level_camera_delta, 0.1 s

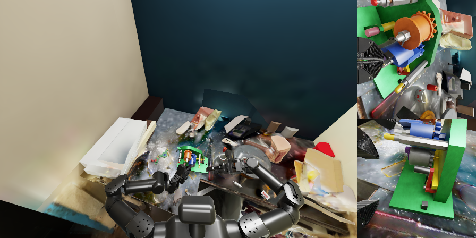R 245 1096 496, -69 71 16, 72 69 7, 69. L 76 1062 503, 51 50 70, 81 0 -59, 0. Camera 1192, 0 71 70, 100 0 0

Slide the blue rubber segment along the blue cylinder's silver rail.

R500500500500500500501 L502498503500501500500
